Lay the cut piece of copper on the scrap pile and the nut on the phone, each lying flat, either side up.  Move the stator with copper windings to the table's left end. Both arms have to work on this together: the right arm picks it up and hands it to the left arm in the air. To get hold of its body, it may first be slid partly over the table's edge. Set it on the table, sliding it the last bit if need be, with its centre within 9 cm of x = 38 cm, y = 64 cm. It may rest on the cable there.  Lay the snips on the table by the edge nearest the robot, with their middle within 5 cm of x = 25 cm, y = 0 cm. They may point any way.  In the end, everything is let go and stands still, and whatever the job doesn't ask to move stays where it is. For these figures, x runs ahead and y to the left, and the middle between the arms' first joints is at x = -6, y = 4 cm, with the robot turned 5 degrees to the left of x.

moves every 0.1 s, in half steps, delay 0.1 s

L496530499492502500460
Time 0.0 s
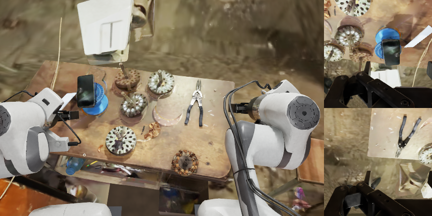C563 R571691351497588548400496501087e557650201 L411696346500589546400501497088e429650198

L492560498481504501460
L486586498475506501460
L485576500477506501466
L480578503474506503477
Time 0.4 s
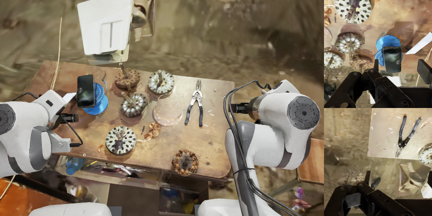C563 R571691351497588548400496501087e557650201 L411703345501592540400502498059e429647201

L478582504472506504487
L476592505470508504500
L477574506476506503500
L477578508476506503500
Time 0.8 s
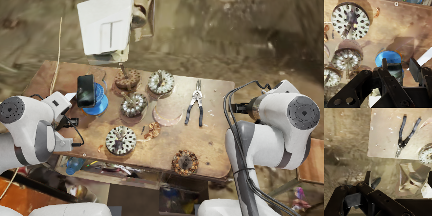C563 R571691351497588548400496501087e557650201 L409715344501596528400501500040e428640208

L476580510474508503500
L474590509472508504500
L476572512476508503500
L475574514478508504500
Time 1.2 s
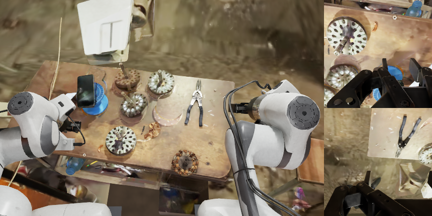C563 R571691351497588548400496501087e557650201 L408727343501599516400501502040e427633219

L475576515478508504500
L475586514476508503500
L479570515480508503500
L478576517487506502500
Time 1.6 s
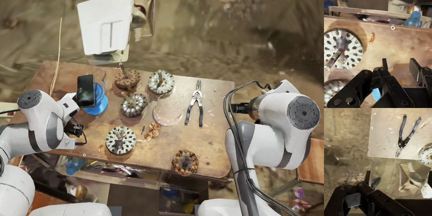C563 R571691351497588548400496501087e557650201 L406739343501600505400501504040e426627231

L478580517493506502500
L477590514496506501500
L483574509498506501500
L483580508
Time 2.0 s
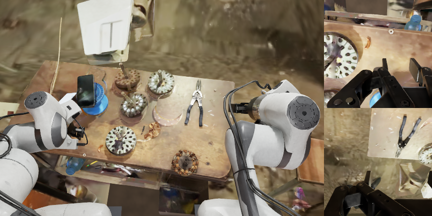C563 R571691351497588548400496501087e557650201 L403750344501600501400500504040e424624243

L485584508
L486590506
L486578504
L488572505
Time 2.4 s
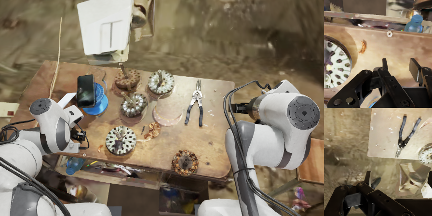C563 R571691351497588548400496501087e557650201 L401761344500600501400500505040e423622254

L490562505
L494556507
L496548507
L496542507
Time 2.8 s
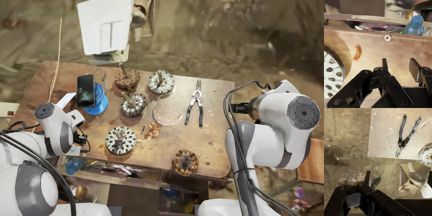C563 R571691351497588548400496501087e557650201 L400770344499600500400499506040e422622264

L496534507
L496530507
L496526507
L498524508
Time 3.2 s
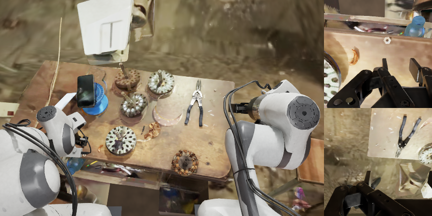C563 R571691351497588548400496501087e557650201 L399775343499600500400499506040e421623270

L498524508
L498518508
L498514508
L497508510
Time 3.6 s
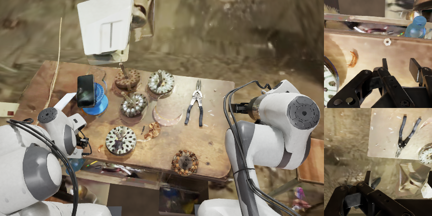C563 R571691351497588548400496501087e557650201 L399777343500600500400500506040e421624274

L497504510
L497502510
L499502510
L499502510
L499502510
L499502510
L499502510
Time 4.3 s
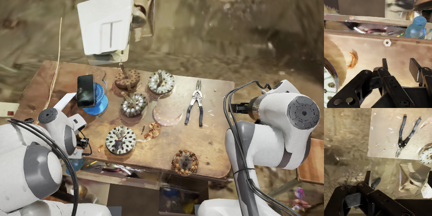C563 R571691351497588548400496501087e557650201 L399778343500600500400500506040e421624275

L497502510
L498502508
L497502503
hold
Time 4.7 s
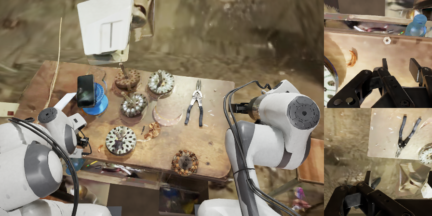C563 R571691351497588548400496501087e557650201 L399778344500600500400500507040e421624275

hold
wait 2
L503504497500506500500
L505506491500514500500
L505508489500516500500
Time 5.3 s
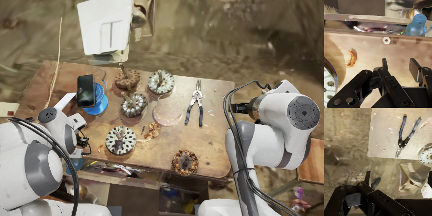C563 R571691351497588548400496501087e557650201 L399778344500600500400500508040e421624276

L507510483500520500500
L510510480500522500500
L511510478500520500500
L511508478500522500500
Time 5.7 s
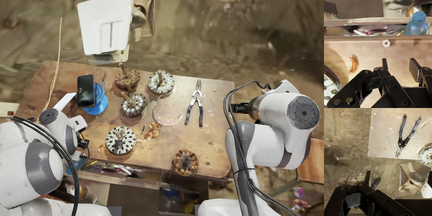C563 R571691351497588548400496501087e557650201 L399779343500600500402500518040e421624276

L511508478500524500500
L511508478500522500500
L511508478500522500500
L511508476500522500500
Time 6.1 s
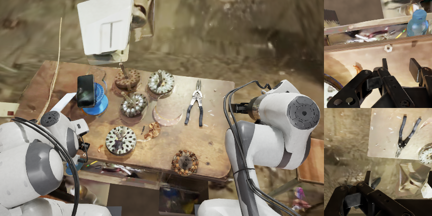C563 R571691351497588548400496501087e557650201 L400781341500600500404500529040e421624276

L511508478500522500500
L511508478500524500500
L511510478500526500500
L508510479500526500500
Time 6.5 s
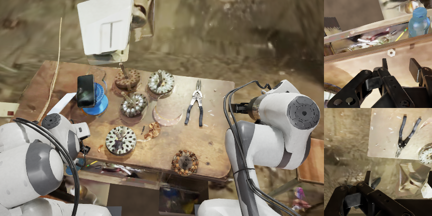C563 R571691351497588548400496501087e557650201 L401782339500600500408500539040e421624276

L508512479500518500500
L507516483500512500500
L506516485500506500500
L506516487
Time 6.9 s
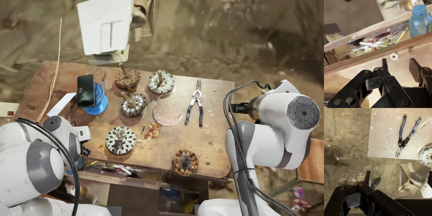C563 R571691351497588548400496501087e557650201 L402783338500600500412500548040e421624277

L505516489
L505514491
L505512491
L504512493
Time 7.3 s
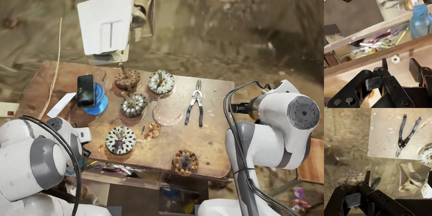C563 R571691351497588548400496501087e557650201 L402785337500600500412500548040e422625280

L506510493
L506510495
L507510496
L507512498
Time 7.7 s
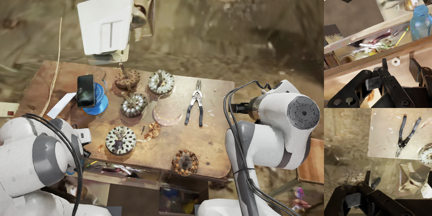C563 R571691351497588548400496501087e557650201 L402787337500600500412500548040e422625282

L509512498
L508512500
L508512500
L506512502
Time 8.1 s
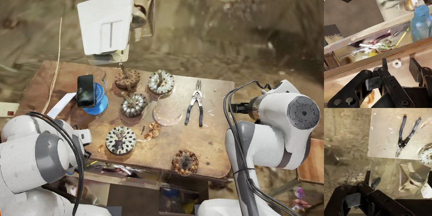C563 R571691351497588548400496501087e557650201 L402788336500600500412500548040e423626284

L506512502
L504512501
L504512501
L501512502
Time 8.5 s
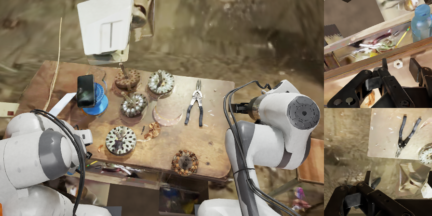C563 R571691351497588548400496501087e557650201 L402789337500600500412500548040e423627286

L500512500
L501516498
L500500500500500500500
hold
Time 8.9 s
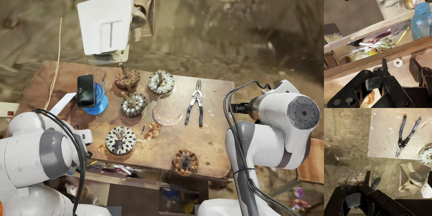C563 R571691351497588548400496501087e557650201 L402789337500600501413499548040e423627287

hold
hold
L500498500
L500496500
L500496500
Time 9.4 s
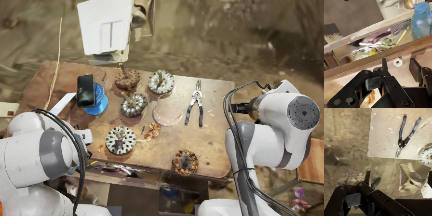C563 R571691351497588548400496501087e557650201 L403789338500600501413499549040e423627287

L499496498
L499496498
L499496498
L499496498
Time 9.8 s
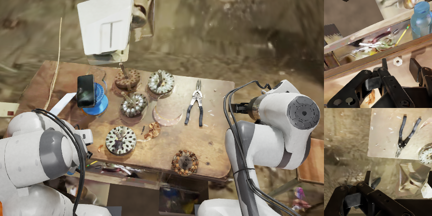C563 R571691351497588548400496501087e557650201 L403789338500600501413499550040e423627287

L499496498
L499496498
L499496498
L501496498
L503496497
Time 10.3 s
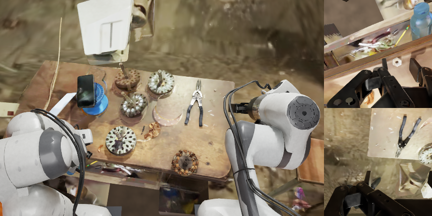C563 R571691351497588548400496501087e557650201 L402789338499600501413499549040e423627287

L503496497
L503496497
L503496497
L505496497
L505496497
L505496497
L505496497
L505496497
L505496497
L505496497
L505496497
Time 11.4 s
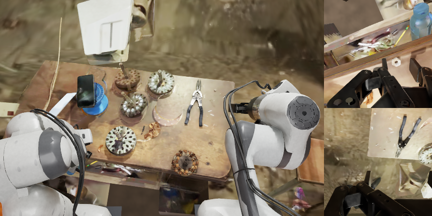C563 R571691351497588548400496501087e557650201 L402789338499600501413499548040e423627286

L503498497
L503500497
L502500494
L502500494
L502500494500500500460
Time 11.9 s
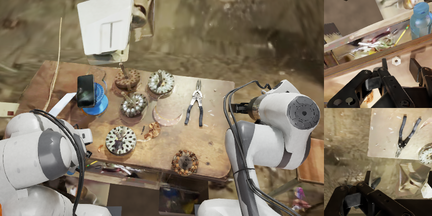C563 R571691351497588548400496501087e557650201 L402789338499600501413499548040e423627286

L501500496500500500460
L501500496500500500464
L501500496500500500474
L501500496500500500484
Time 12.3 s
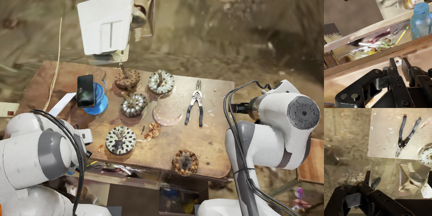C563 R571691351497588548400496501087e557650201 L402789338499600501413499548014e423627286

L501500496500500500488
L501500498500500500488
L501500498500500500488
hold
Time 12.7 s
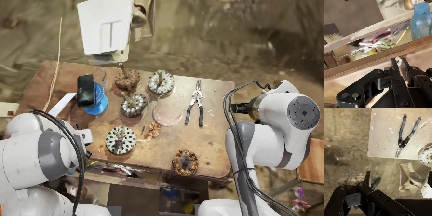C563 R571691351497588548400496501087e557650201 L402789337500600501413499548012e423626285

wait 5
L499484502
L501470502
L502440513
L507418525
L510430522
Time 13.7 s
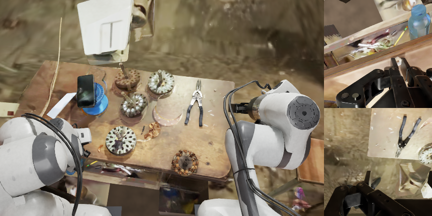C563 R571691351497588548400496501087e557650201 L401785338499600500413499549012e422625281

L509450519
L506474508
L504492501
hold
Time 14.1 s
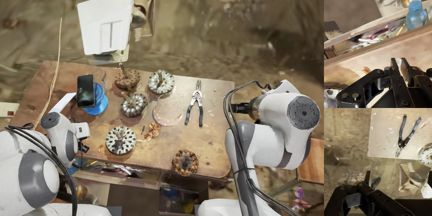C563 R571691351497588548400496501087e557650201 L402777340499600502413498548012e421623270

hold
hold
hold
hold
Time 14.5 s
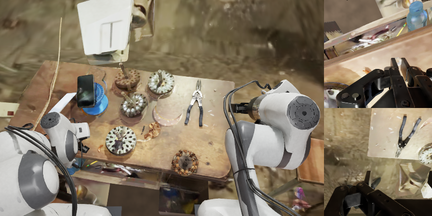C563 R571691351497588548400496501087e557650201 L402777340500600502412499548012e421623270

L501502504
L501502504
L501502504
L501502504
L501502504
L501502504
L501502504
L501502504
L499502504
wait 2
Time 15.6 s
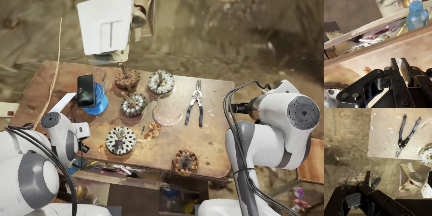C563 R571691351497588548400496501087e557650201 L403777340500600502413499549012e421623270

hold
hold
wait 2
L500472535
L502444571
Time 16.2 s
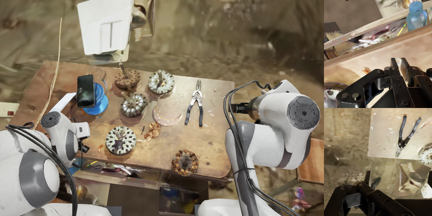C563 R571691351497588548400496501087e557650201 L402777341499600501413499549012e421623270

L502418605
L506404621
L509398624
L508400621
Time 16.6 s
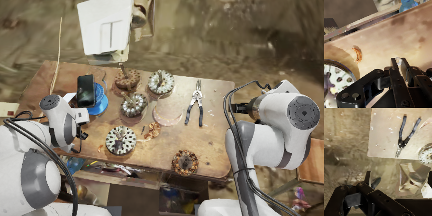C563 R571691351497588548400496501087e557650201 L402767355498600500413498549012e422623271

L508406621
L506412623
L503440618
L502464613
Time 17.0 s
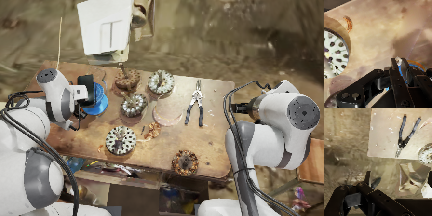C563 R571691351497588548400496501087e557650201 L403752372499600502413498549012e423623273

L501482609
L500496579
L498502579
L498504585
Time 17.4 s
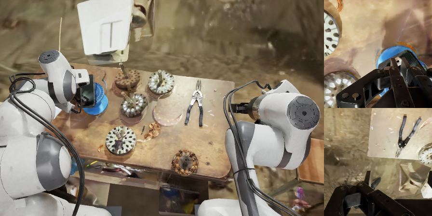C563 R571691351497588548400496501087e557650201 L403748386498600502413498548012e424625283

L498504593
L496502576
L497514568
L495520559
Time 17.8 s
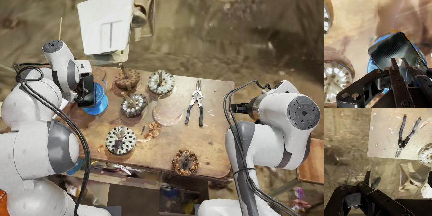C563 R571691351497588548400496501087e557650201 L404749397498600501412498548012e426629292

L495524553
L495520544
L495522532
L494520521502504494490
